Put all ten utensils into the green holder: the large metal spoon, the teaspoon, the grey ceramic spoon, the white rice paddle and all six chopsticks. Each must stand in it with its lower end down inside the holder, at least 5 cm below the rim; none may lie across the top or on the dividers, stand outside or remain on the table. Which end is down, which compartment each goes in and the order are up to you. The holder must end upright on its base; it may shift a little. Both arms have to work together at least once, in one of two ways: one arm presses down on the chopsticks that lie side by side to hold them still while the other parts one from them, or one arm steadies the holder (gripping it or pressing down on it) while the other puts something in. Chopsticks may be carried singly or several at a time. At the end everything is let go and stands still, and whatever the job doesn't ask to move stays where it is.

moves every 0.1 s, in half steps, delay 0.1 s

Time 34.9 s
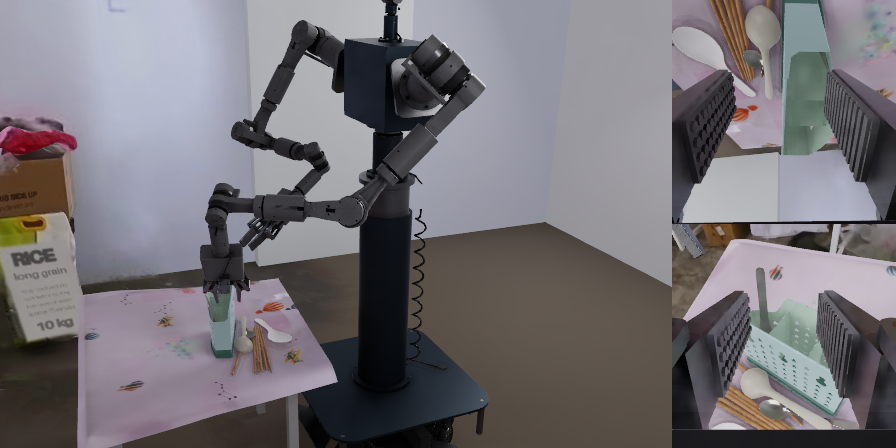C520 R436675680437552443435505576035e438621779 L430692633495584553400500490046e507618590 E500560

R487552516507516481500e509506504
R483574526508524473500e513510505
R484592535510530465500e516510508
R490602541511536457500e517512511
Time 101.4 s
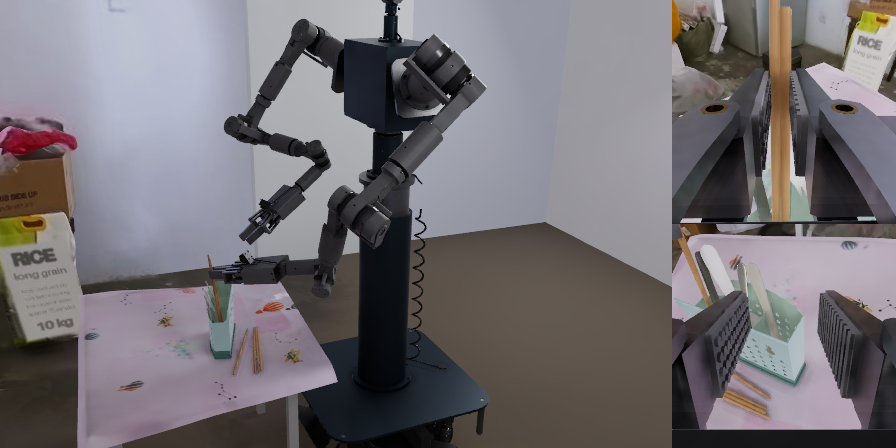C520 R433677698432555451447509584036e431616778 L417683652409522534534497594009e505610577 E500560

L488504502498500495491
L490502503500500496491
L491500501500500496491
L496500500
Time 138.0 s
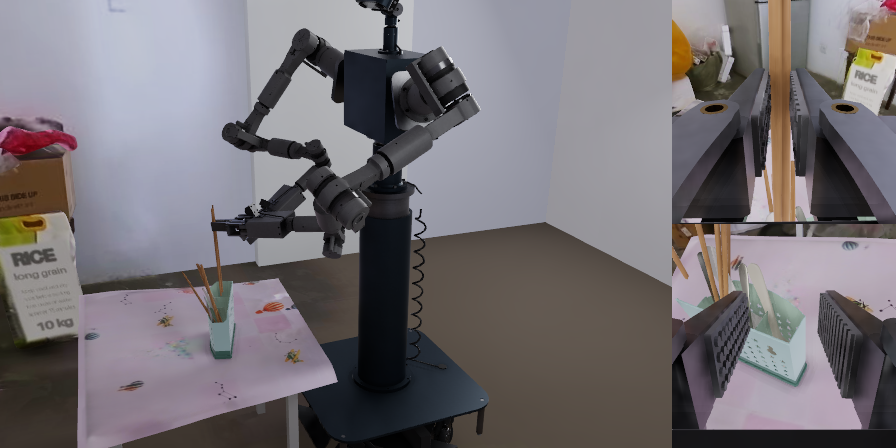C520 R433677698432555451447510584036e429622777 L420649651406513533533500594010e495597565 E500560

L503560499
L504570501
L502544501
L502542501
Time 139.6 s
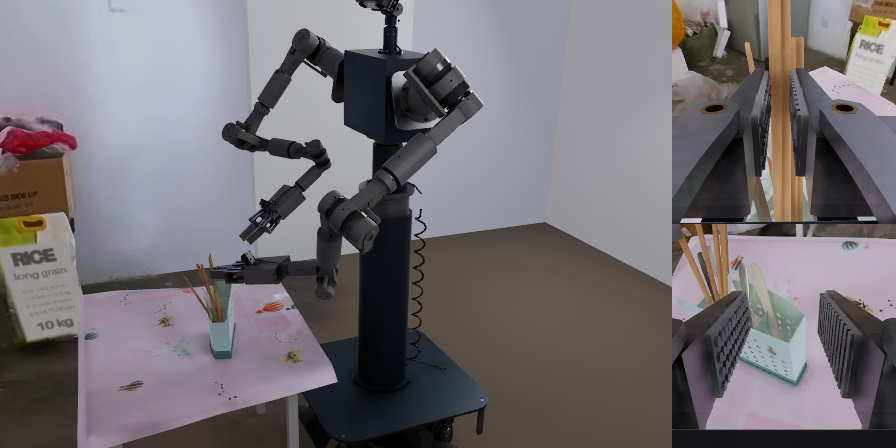C520 R433677698432555451447510584036e429622777 L417683651408521533533499594009e500612576 E500560

L488502502499500493491
L488502502e504500491
L488502502500500496491e507502492
L491504501499500493491
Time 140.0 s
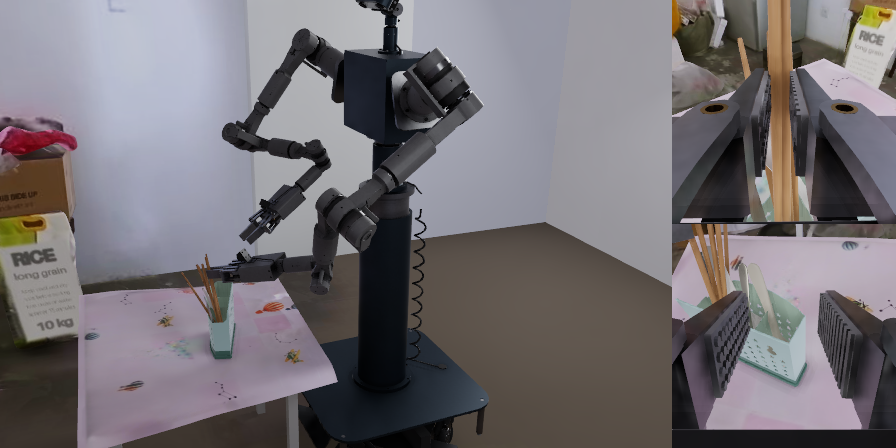C520 R433677698432555451447510584036e429622777 L415684653409525533534498594009e499611575 E500560

L496502500
hold
hold
hold
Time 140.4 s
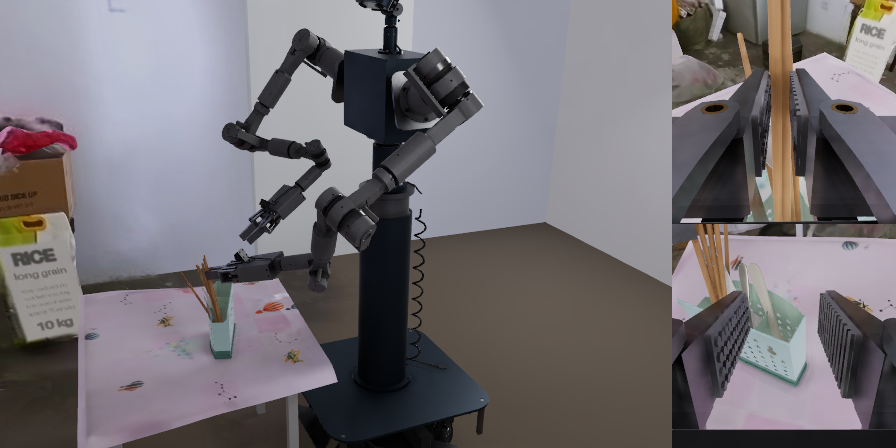C520 R433677698432555451447510584036e429622777 L414684653410527533534498594009e498610575 E500560

L500500500500500500514
L500500500500500500514
L500502500500500500513
L500502500500500500505
hold
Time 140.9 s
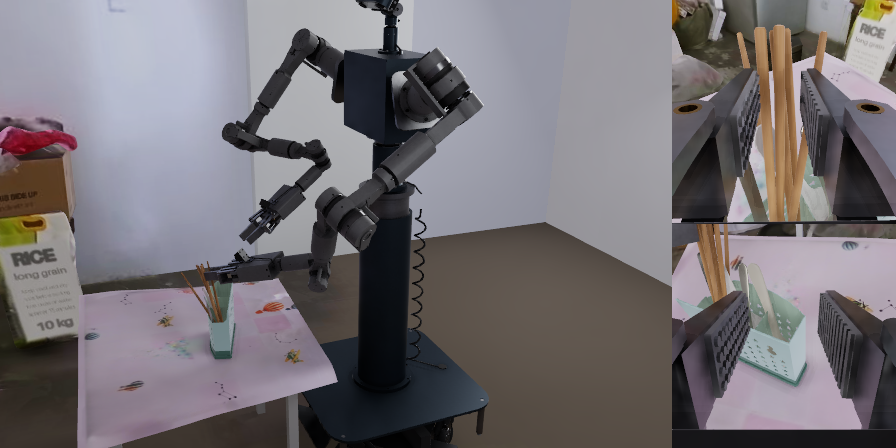C520 R433677698432555451447510584036e429622777 L414684653410527533534498594021e498610574 E500560

hold
hold
L516488493
L531476487
L545466468502498501509
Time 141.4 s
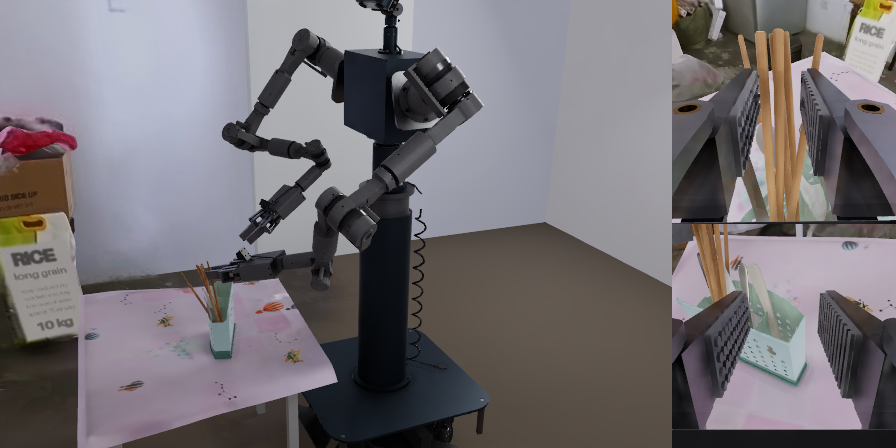C520 R433677698432555451447510584036e429622777 L417683652410528533534498594021e499609572 E500560

L555456455500500500509
L553456448500500500516
L550456445500498500512
L538468455498500499513
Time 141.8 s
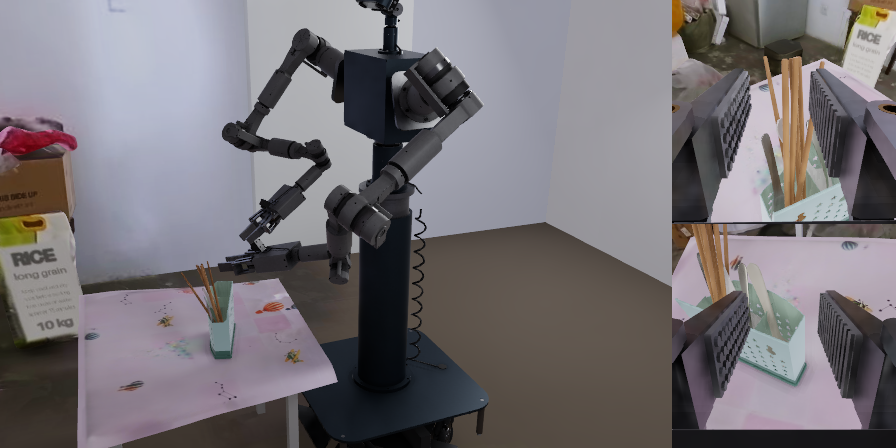C520 R433677698432555451447510584036e429622777 L428673643410527533534498594033e504605560 E500560

L526480467500500500508
L513490484500500500505
L503500497
hold
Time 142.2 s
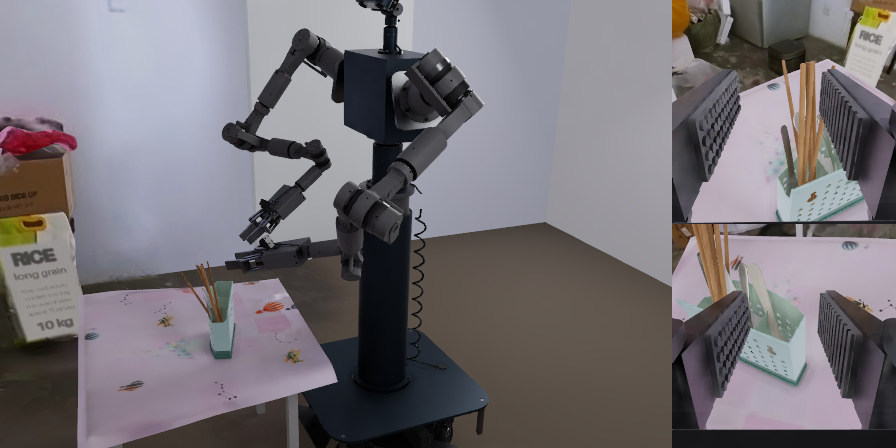C520 R433677698432555451447510584036e429622777 L433668637409527533533498594042e508601553 E500560

hold
hold
hold
hold
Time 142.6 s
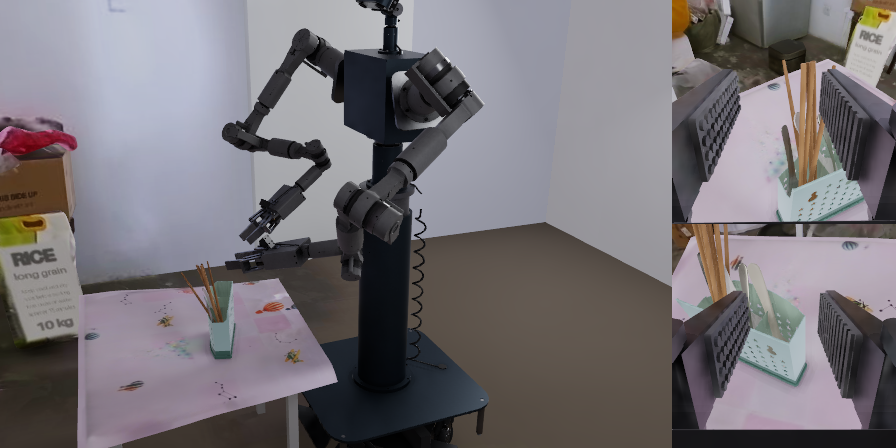C520 R433677698432555451447510584036e429622777 L433668637409527533533498594042e508601553 E500560

hold
hold
hold
hold
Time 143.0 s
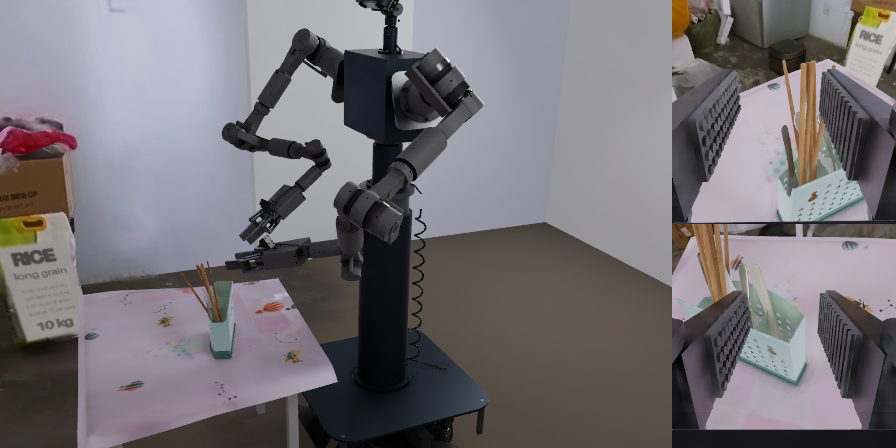C520 R433677698432555451447510584036e429622777 L433668637409527533533498594042e508601553 E500560

hold
hold
hold
hold
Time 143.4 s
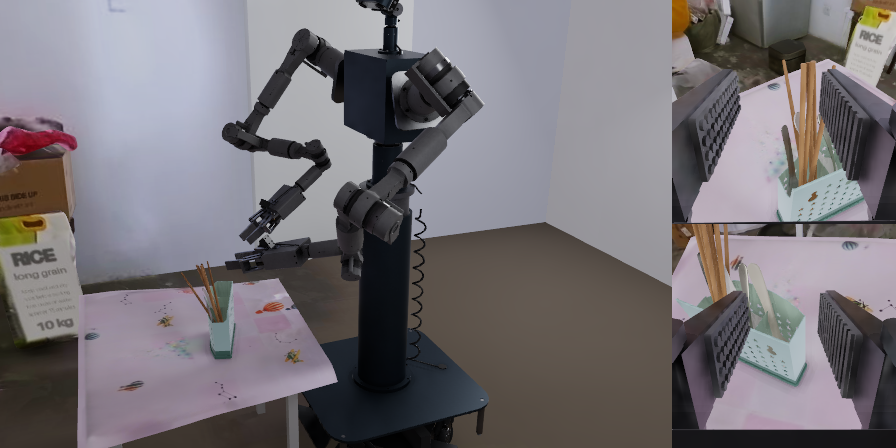C520 R433677698432555451447510584036e429622777 L433668637409527533533498594042e508601553 E500560

done
